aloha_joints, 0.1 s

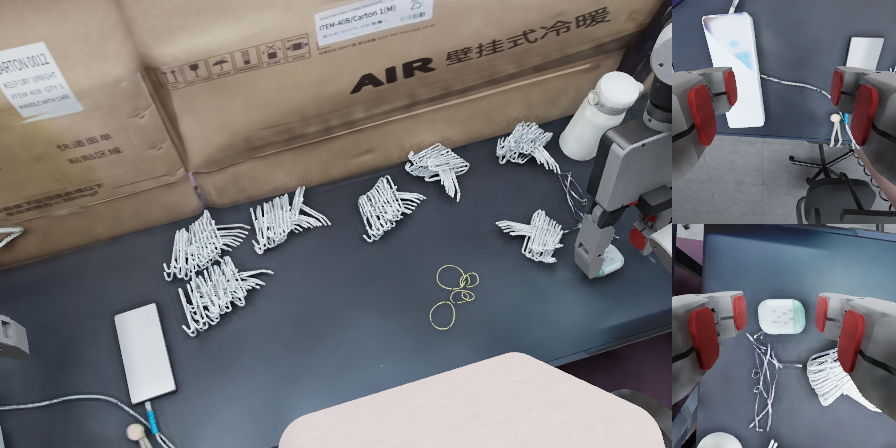R joints -53 76 -113 101 47 -145 38, 266 -465 49, -33 -3 -94, -8 100 0, 80. L joints -147 -72 116 -114 -72 147 -72, 339 428 172, -1 0 -100, 4 -100 0, 105. Camera 82 36 897, 38 -11 -92, -29 -96 0
[-2.572, -1.260, 2.020, -1.993, -1.248, 2.571, -1.260, 0.99, -0.918, 1.326, -1.973, 1.768, 0.824, -2.532, 0.657, 0.76]

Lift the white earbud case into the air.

[-2.572, -1.260, 2.020, -1.993, -1.248, 2.571, -1.260, 1.00, -0.931, 1.289, -1.999, 1.795, 0.870, -2.497, 0.687, 0.76]
